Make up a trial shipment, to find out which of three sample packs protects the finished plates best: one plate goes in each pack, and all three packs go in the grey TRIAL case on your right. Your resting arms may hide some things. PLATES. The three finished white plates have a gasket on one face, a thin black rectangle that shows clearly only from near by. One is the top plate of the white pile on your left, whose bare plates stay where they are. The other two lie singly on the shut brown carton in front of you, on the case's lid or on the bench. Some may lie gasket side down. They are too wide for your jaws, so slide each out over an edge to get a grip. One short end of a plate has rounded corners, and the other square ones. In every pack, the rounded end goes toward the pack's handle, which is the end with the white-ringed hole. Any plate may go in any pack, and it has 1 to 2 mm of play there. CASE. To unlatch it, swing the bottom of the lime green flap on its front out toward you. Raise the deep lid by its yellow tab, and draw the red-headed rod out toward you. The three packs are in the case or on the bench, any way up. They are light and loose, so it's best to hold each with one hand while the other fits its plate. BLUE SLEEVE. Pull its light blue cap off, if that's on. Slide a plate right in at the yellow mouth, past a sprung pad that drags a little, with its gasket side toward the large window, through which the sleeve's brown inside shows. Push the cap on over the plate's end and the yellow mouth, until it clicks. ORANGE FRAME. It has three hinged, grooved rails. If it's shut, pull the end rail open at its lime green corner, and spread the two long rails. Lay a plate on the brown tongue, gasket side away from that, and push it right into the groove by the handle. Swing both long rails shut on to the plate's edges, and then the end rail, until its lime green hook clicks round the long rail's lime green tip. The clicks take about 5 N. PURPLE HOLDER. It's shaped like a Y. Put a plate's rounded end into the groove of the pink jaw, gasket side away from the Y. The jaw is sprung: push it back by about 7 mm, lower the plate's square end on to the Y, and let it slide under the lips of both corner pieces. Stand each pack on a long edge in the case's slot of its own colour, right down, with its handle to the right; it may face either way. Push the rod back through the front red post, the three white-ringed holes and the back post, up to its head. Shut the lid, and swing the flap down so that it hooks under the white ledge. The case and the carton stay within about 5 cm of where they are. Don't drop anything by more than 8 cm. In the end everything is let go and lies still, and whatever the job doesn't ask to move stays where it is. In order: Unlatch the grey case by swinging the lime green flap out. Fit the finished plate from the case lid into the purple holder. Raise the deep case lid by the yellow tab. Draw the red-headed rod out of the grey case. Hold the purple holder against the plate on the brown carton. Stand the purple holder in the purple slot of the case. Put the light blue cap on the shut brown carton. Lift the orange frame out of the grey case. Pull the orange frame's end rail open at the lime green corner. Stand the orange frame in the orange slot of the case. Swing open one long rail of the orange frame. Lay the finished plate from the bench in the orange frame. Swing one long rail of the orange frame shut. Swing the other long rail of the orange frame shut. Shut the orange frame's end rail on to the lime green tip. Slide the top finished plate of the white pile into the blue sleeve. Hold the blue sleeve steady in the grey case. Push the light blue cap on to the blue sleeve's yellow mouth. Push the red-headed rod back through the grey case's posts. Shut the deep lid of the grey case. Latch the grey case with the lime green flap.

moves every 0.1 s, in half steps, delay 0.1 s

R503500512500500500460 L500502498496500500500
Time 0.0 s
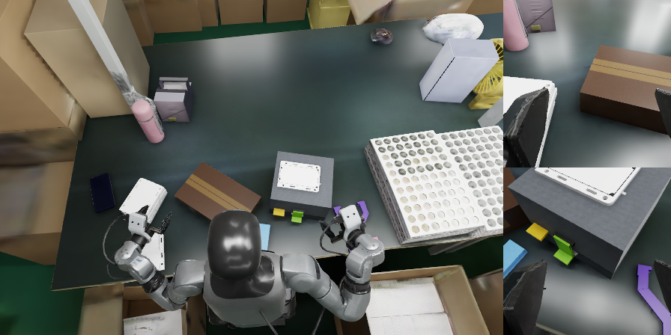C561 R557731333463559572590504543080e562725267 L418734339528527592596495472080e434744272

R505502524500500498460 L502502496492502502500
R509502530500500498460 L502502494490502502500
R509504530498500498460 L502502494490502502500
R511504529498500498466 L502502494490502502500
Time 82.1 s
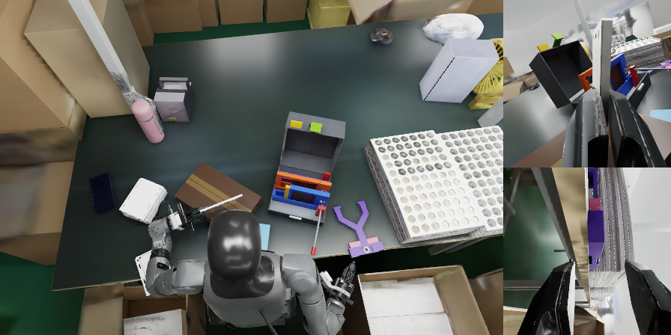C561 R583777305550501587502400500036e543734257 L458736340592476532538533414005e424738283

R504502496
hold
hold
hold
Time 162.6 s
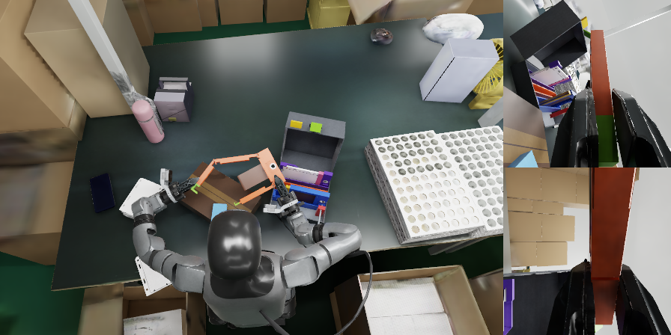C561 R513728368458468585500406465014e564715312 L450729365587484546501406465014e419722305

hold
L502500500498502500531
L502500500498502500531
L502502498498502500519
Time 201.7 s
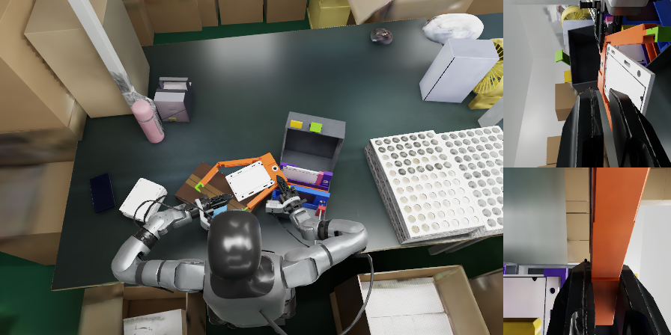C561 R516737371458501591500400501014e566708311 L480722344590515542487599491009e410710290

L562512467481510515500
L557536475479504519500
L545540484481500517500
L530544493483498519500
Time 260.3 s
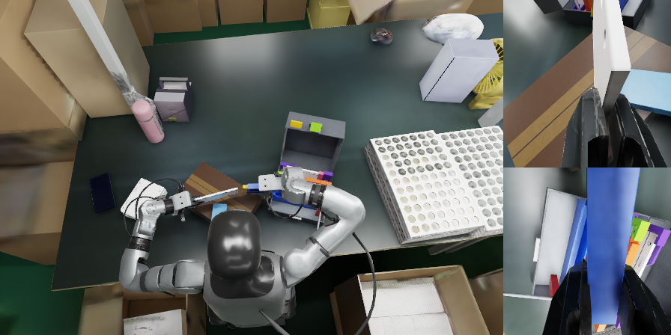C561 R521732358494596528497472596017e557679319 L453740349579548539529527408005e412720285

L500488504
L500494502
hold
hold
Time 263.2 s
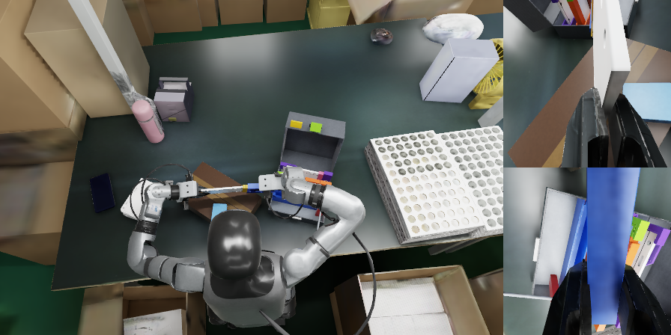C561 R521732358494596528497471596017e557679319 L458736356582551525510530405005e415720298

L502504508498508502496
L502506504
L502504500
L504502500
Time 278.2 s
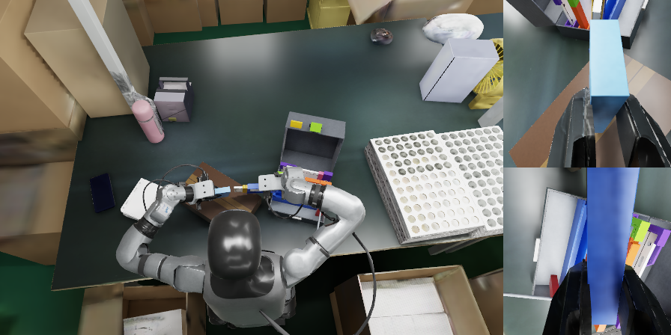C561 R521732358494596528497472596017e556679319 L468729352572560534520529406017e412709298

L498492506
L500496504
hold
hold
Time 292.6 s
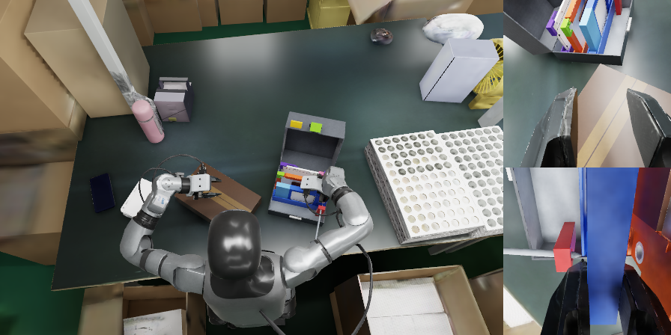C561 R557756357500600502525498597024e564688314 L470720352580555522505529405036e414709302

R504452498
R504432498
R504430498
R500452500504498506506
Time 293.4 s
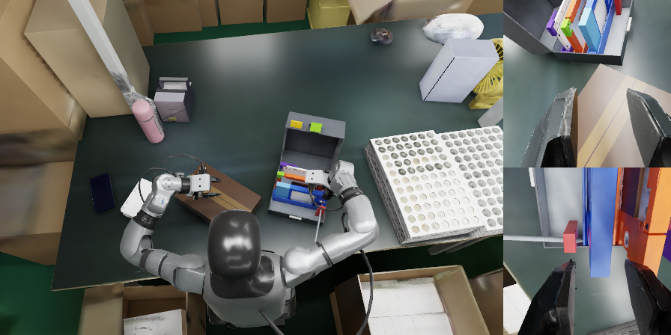C561 R557744357489599505524498597036e566685309 L470720352580555522505529405036e414709302

R477478515520496545500
R479478515520496545500
R481476513520498545500
R479474513520498545500
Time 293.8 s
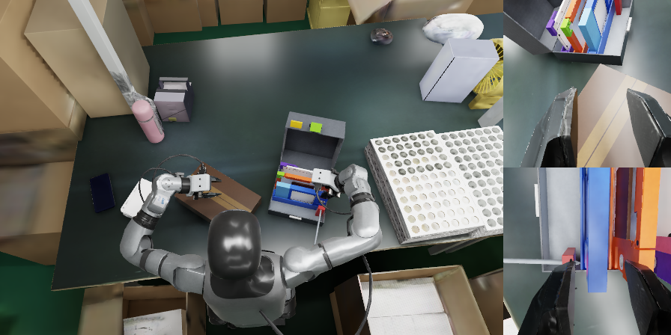C561 R554742358464592513523496597036e568686306 L470720352580555522505529405036e414709302

R481474511520500547500
R484474507518500547500
R486474505518500547500
R484474501518502547500
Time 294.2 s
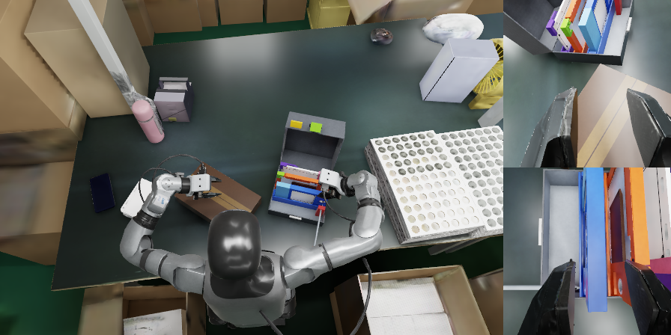C561 R551741358441578520525494597036e569689306 L470720352580555522505529405036e414709302

R486474497516504547500
R489476487514508547500
R489480481512512545500
R493484478508514534500
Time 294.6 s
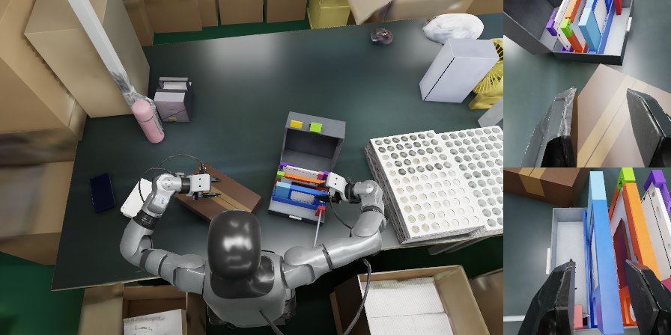C561 R548739356423558526530497595036e570693305 L470720352580555522505529405036e414709302

R497488476505516524500
R499494472503516518500
R501500470501516518500
R501498480501512512500
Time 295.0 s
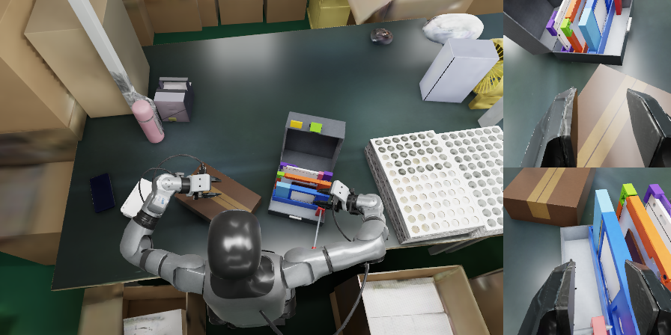C561 R547739351418545534538500593036e571693301 L470720352580555522505529405036e414709302

R503500480500514506500
R505504476498516504500
R506510466496518504500
R504510466496518504500
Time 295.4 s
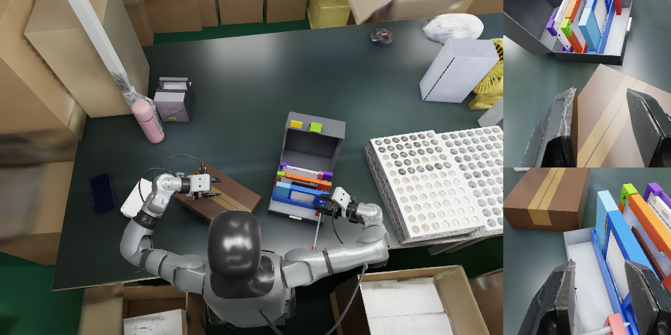C561 R546739348419542540545502589036e571691298 L470720352580555522505529405036e414709302

R506508466496518504500
R504512466494518502500
R506512464494518500500
R506514462494518500500
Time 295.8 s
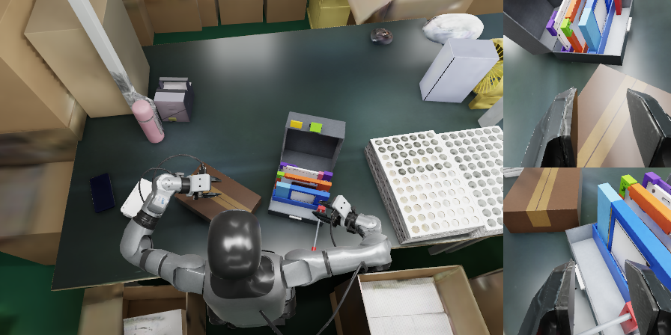C561 R547741343423541549555505583036e572689295 L470720352580555522505529405036e414709302

R504514462492518500500
R504512466494516500500
R506512466494518498500
R506516464492520498500
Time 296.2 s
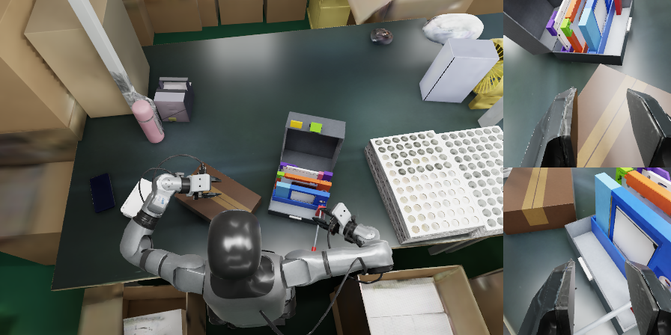C561 R547743338428541556564507577036e571687293 L470720352580555522505529405036e414709302

R504516460492520498500
R504516458492520498500
R504512466492516498500
R503512468492516500500
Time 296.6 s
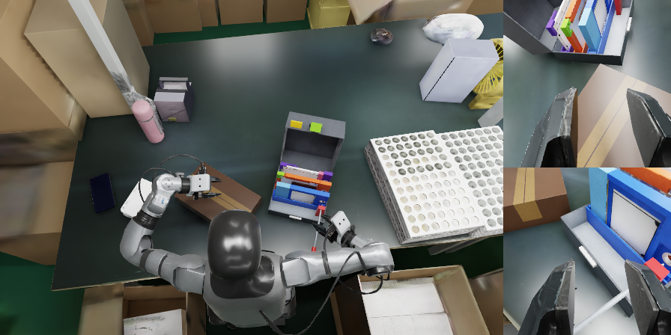C561 R548745334436544563573508568036e571687292 L470720352580555522505529405036e414709302

R504514464492520500500
R502518458490522500500
R500516460490520500500
R500516460492520502500
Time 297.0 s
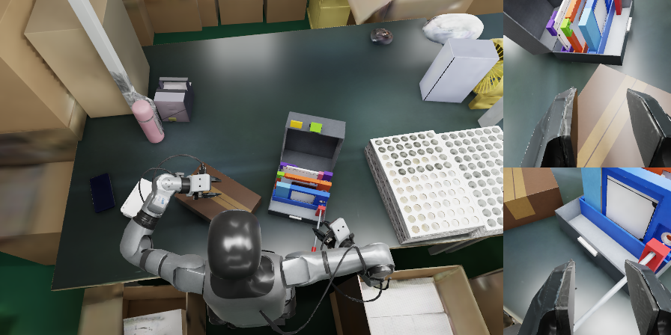C561 R549747330444546569580508559036e572687291 L470720352580555522505529405036e414709302

R498518458490522502500
R498518456490524502500
R500512464490516500500
R496512464492516504500
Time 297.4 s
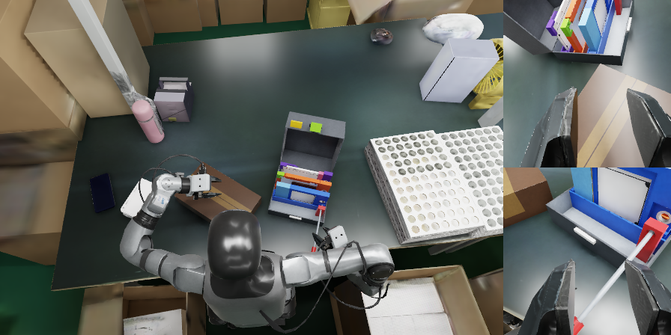C561 R549750326454547575587509548036e572690291 L470720352580555522505529405036e414709302

R500516462490520502500
R496516458490520504500e505512480
R498516460490522504500e503510476
R493512468494524504500
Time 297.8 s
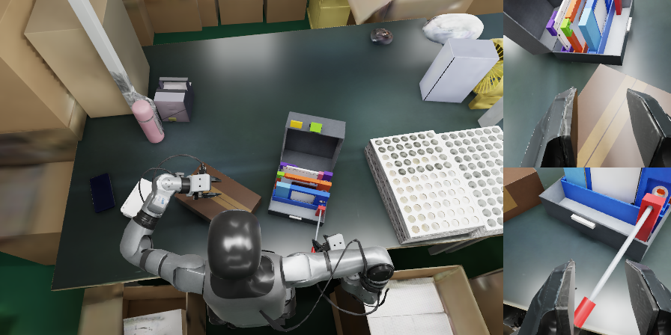C561 R549753320464551578593512536036e573693290 L470720352580555522505529405036e414709302

R489506481498518504500
R489510471492518506500
R494514466490520506500
R492516462488522507500
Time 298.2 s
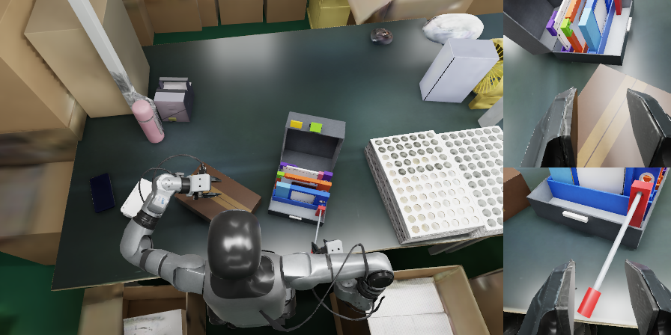C561 R549754318474549583596513523036e574696286 L470720352580555522505529405036e414709302

R492514466490516506500
R491512468490516506500
R491512468490516506500
R489512467490516506500
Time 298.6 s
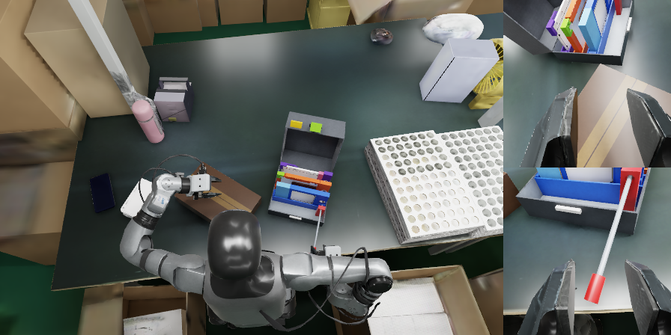C561 R549757315483550585598516510036e574700284 L470720352580555522505529405036e414709302

R489512469490514508500
R489510469490512508500
R491508474490508506500
R491506474490508506500e499498478
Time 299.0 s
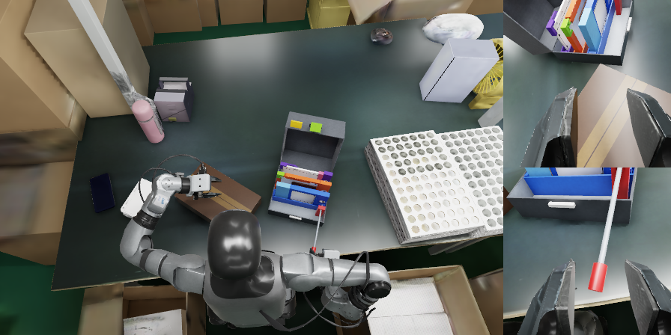C561 R548758313490551585598519501036e573703281 L470720352580555522505529405036e414709302

R491508474490508506500e497500478
R491508476492510506500
R491506482494510506500
R491508476490510508500
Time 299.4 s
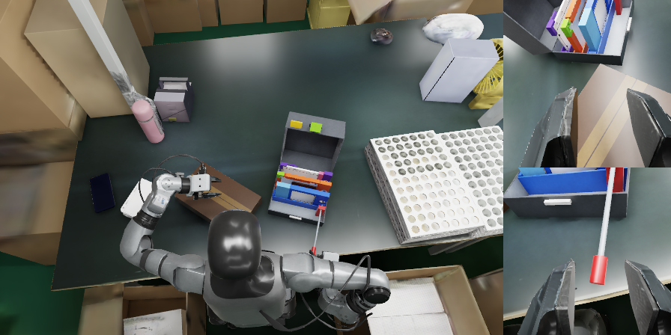C561 R548759311494552585598520494036e573704278 L470720352580555522505529405036e414709302

R487508473490508508500
R489508473490510508500
R489506475490508506500
R489504475492506508500
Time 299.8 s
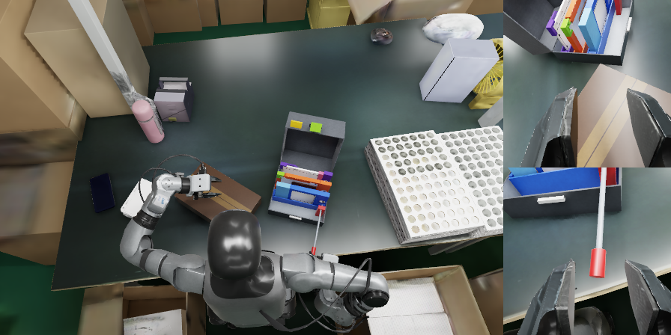C561 R548760310499553585597522487036e573706276 L470720352580555522505529405036e414709302

R487506473492508508500
R487508473490510510500
R489508473490510508500
R489506475490506508500
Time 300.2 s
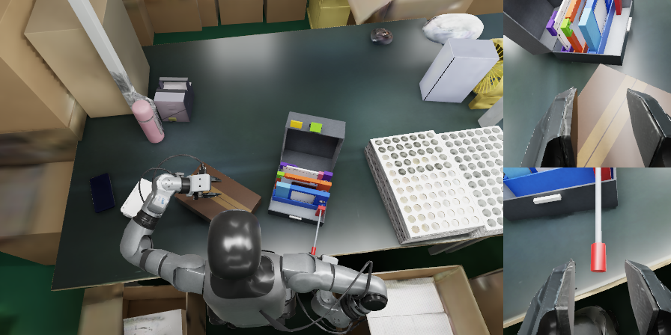C561 R547761309502554584595525482036e572707274 L470720352580555522505529405036e414709302

R491504478492504506500
R491502480492500504500e499492486
R491502480492500504500e499492486
R491502482492500504500
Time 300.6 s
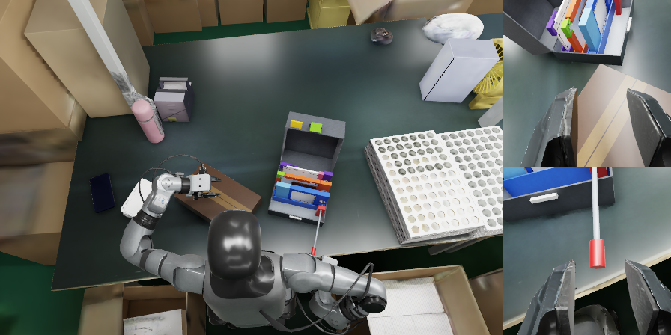C561 R547761308504555584594525479036e572708273 L470720352580555522505529405036e414709302

R489502485494498506500
R491502486494498504500
R494500490
R498498494
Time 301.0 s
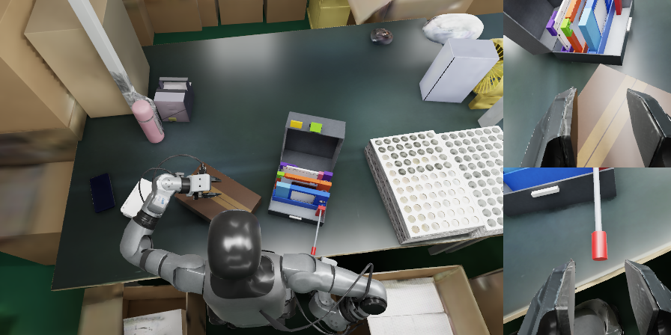C561 R546762307503557582594526478036e572707272 L470720352580555522505529405036e414709302

hold
hold
hold
hold
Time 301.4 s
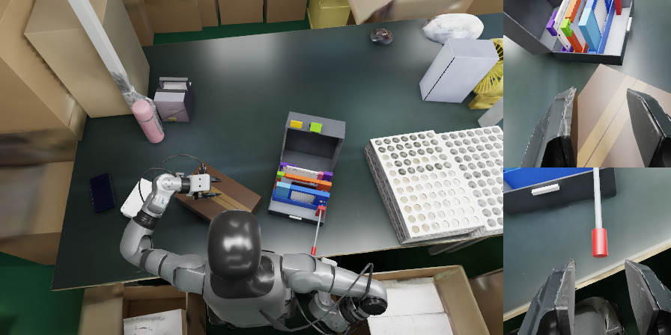C561 R546762306503557582594526478036e571707272 L470720352580555522505529405036e414709302

hold
R502506506
R502512510504500500500
R505518512
R506516508502500498500
R506514510
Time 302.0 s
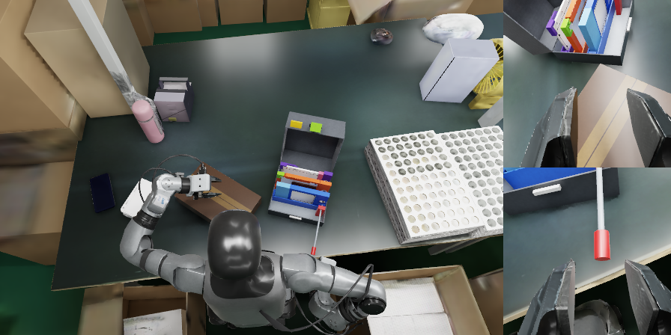C561 R546763308502556583594527480036e571709273 L470720352580555522505529405036e414709302

R504512510
R503512512
R504512510
R504510510
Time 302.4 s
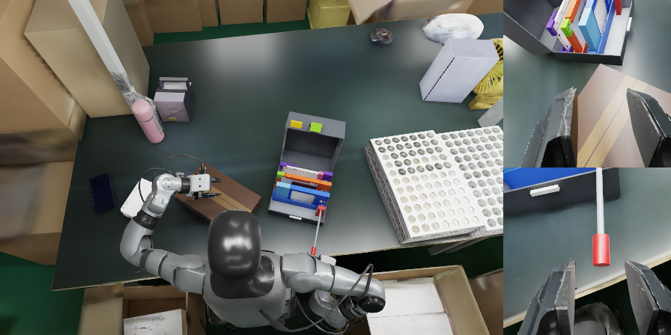C561 R546764310501555583595526481036e571710274 L470720352580555522505529405036e414709302

R504510508
R504508508
R504508510
R502508510e498502494
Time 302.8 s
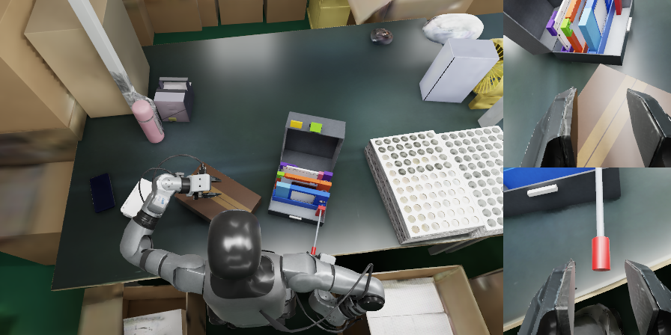C561 R546766311502555583595526481036e571710274 L470720352580555522505529405036e414709302

R502508510e498502494
R503508512
R503506514
R503506514
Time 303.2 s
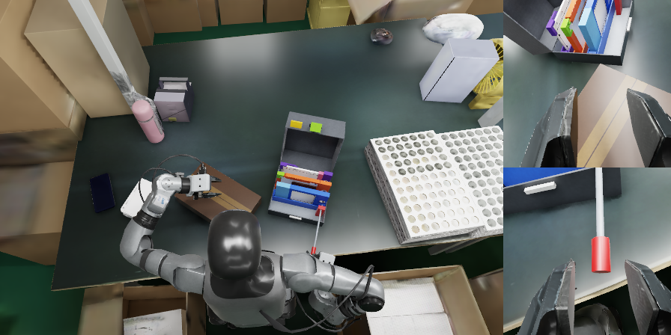C561 R546767312501556583595526481036e571710274 L470720352580555522505529405036e414709302

R503508512
R503508512
R502506508
R502504506
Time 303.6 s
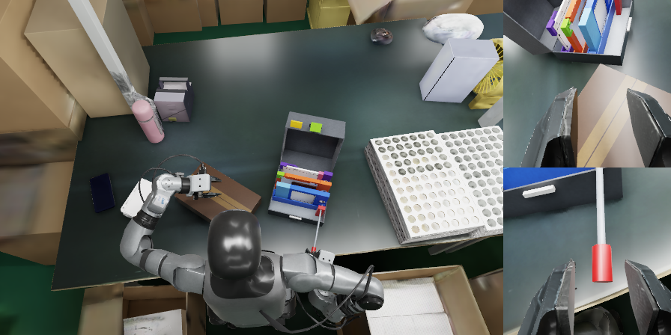C561 R547768314502556583595526481036e571711275 L470720352580555522505529405036e414709302

R502502504502502500464
R502502504502502500464
R502502504502502500479
R502500504502502500486
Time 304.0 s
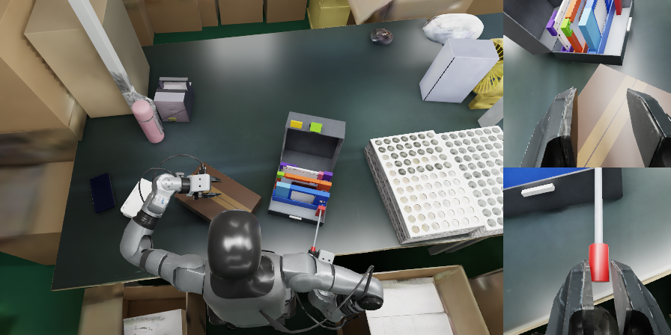C561 R547768314502556583595526481015e571711275 L470720352580555522505529405036e414709302

R502500504500502500486
R502500504500502500486
hold
hold
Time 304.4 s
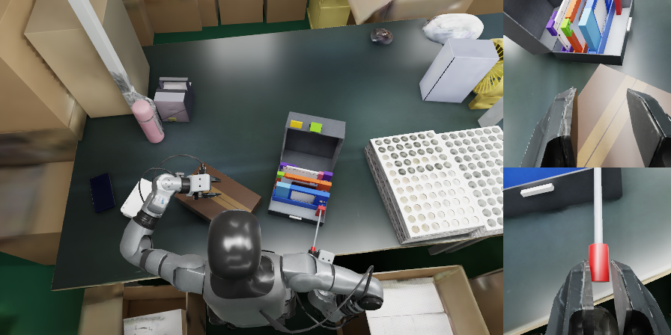C561 R547768314502556583594526480015e571711275 L470720352580555522505529405036e414709302

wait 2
R502492500494500502490
R502484500488498503490
R500476498486498505490
R496476496484498507490
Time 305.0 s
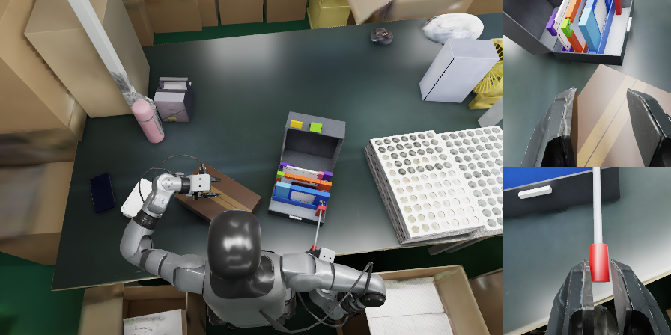C561 R548767314502559581595525479015e572708277 L470720352580555522505529405036e414709302

R494474496484498507490
R494474496484498507490
R496482502490500508490
R496490510496500506490
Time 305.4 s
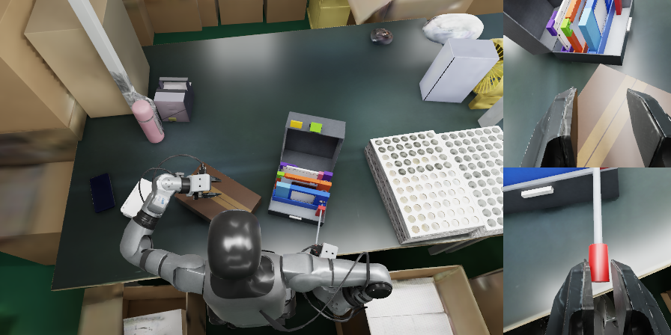C561 R548763314500567574594525478015e574701281 L470720352580555522505529405036e414709302

R499496514
R501498514
R501498512
R501498512
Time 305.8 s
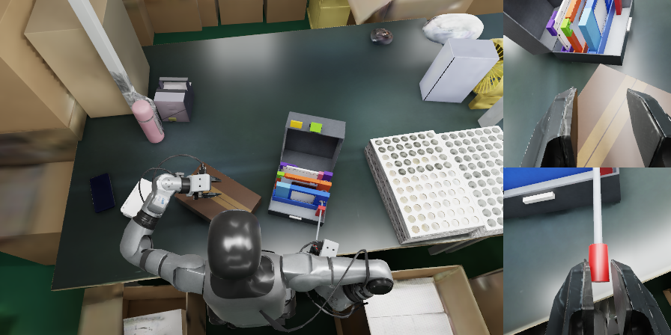C561 R548762316499568573594526477015e574699283 L470720352580555522505529405036e414709302

R503498518
R505498524
R503498518
R503498518
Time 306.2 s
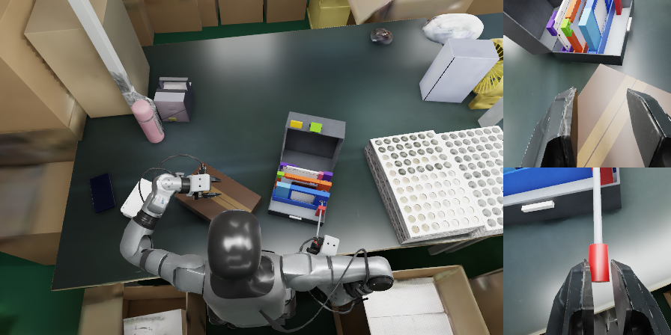C561 R549762319499568573594526477015e574697285 L470720352580555522505529405036e414709302

R503498520
R503498520
R503498518
R503498518
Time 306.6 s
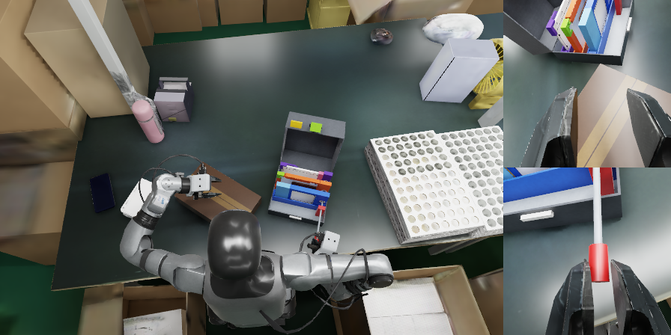C561 R550762322499568573594527477015e574696287 L470720352580555522505529405036e414709302

R503498518
R501498516498498500490
R501498514
R501498514
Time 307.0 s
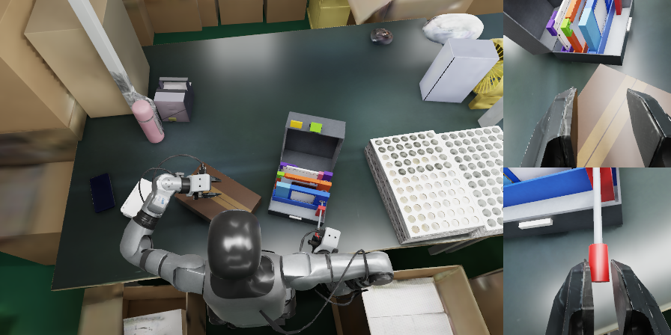C561 R550762325499569572594526477015e573695288 L470720352580555522505529405036e414709302

R501498512
R501498512
R501498512
R501498512
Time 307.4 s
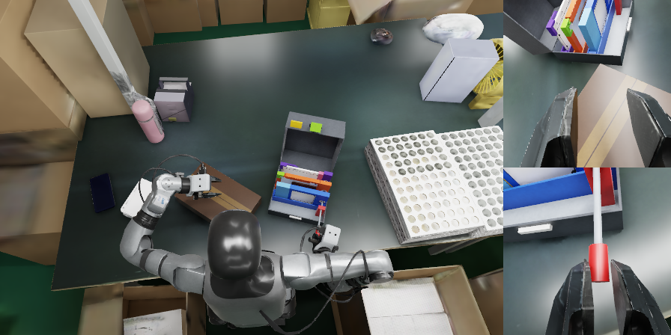C561 R551762327498569572593527476015e573694289 L470720352580555522505529405036e414709302

R501500512
R501500512504498500490
R501502512
R501504512
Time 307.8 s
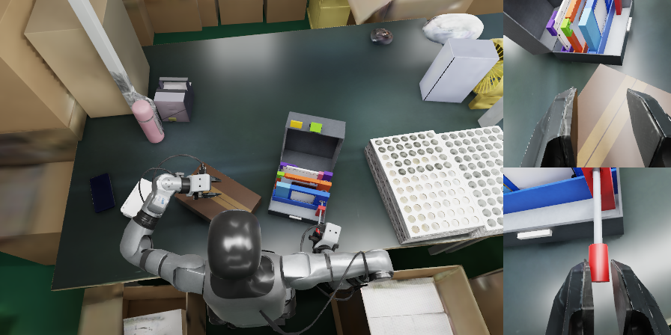C561 R551762328498569572593527477015e573694289 L470720352580555522505529405036e414709302

R501504512
R502504510504500498490
R500504506
R500502504
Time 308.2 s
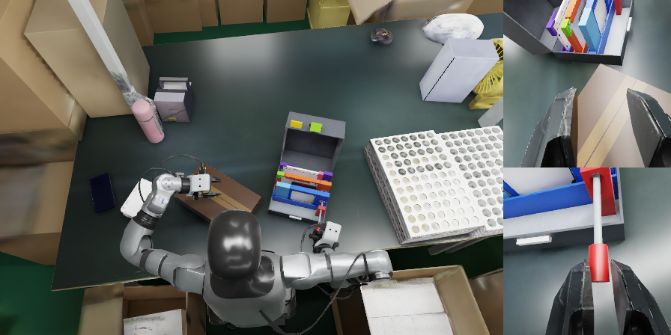C561 R551763330499568574593528477015e573695289 L470720352580555522505529405036e414709302

hold
hold
hold
R498500502500498500514
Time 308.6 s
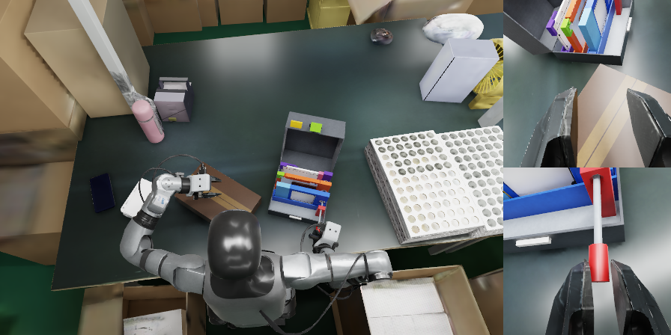C561 R551763330499567574593527477015e573695289 L470720352580555522505529405036e414709302

R498500502500498500512
R498498496500498502509
R498494492498498502500
R499494488
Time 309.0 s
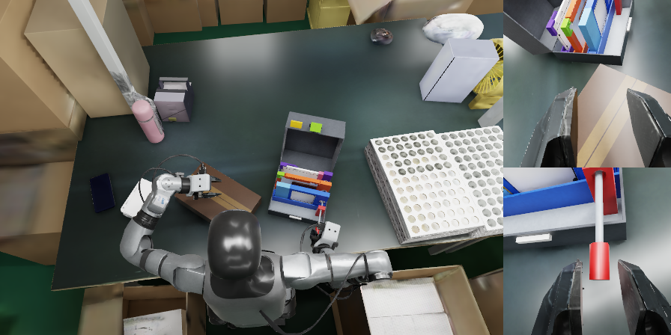C561 R551763330498568574594527478025e573695289 L470720352580555522505529405036e414709302

R497496486
R495496486498500502500
R495496488496500502500
R497496488
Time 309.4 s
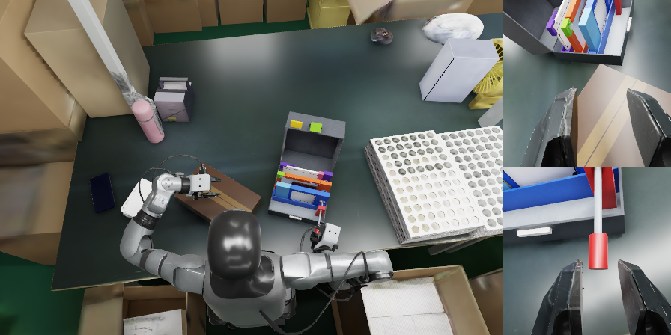C561 R551763328497569572594527478025e573694289 L470720352580555522505529405036e414709302

R497496488
R497496488498500502500
R496496490
R498496490496500502500
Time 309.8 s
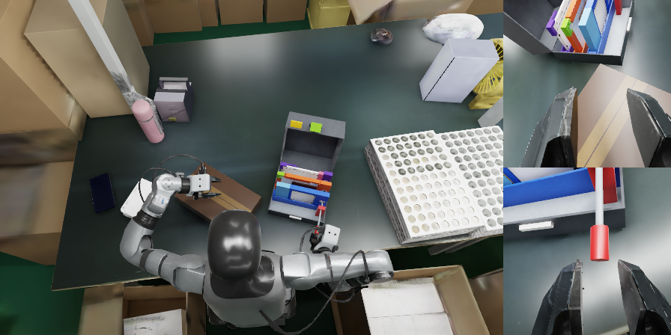C561 R550762326497570571594527478025e573693289 L470720352580555522505529405036e414709302

R496496490
R497496488
R497500486496500502500
R497496488
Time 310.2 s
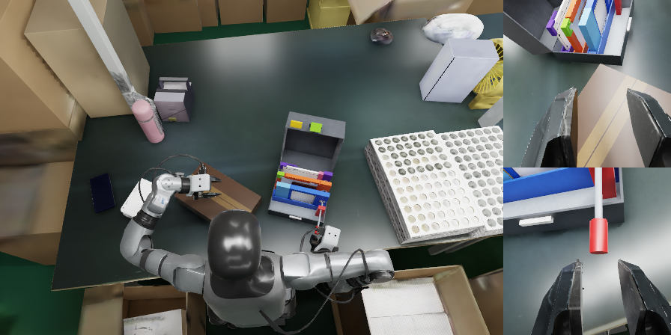C561 R550762325497571570594527477025e573692289 L470720352580555522505529405036e414709302

R497496488496500502500
R496496492
R498498496
R498500496
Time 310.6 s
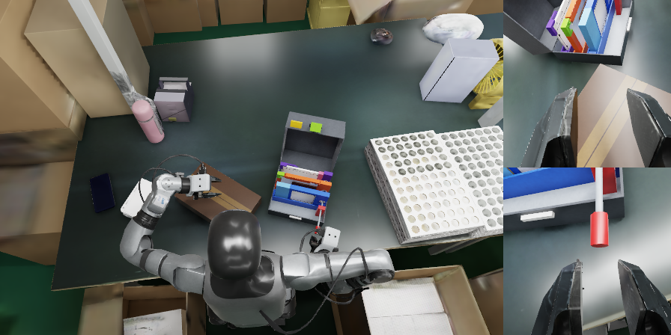C561 R549762323496572569594527477025e573692289 L470720352580555522505529405036e414709302

R500500496500500500483
R500500496500500500483
R500498498500500500491
hold
